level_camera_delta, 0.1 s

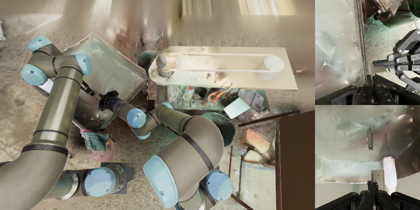R -311 780 345, -73 43 54, -60 0 -80, 2. L -354 756 350, 34 91 -25, 64 -42 -65, 3. Camera 1461, -1 94 35, 100 1 0

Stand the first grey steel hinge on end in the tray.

R500500500500500500498 L502499498495487504497
